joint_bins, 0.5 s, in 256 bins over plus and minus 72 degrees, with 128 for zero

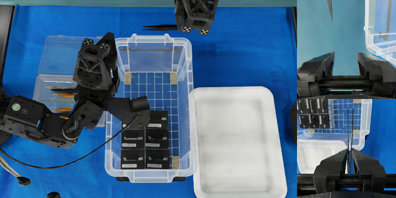R joints -28 11 -17 16 91 -26, 147 -57 268, -19 20 -96, 98 1 -19, 6. L joints -14 3 27 77 79 -30, 109 81 243, 91 -28 -29, -29 5 -95, 40. Camera -163 -2 766, 30 2 -95, 2 -100 -1

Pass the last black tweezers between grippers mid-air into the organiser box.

129 136 116 128 131 130 0 131 134 121 132 127 130 152
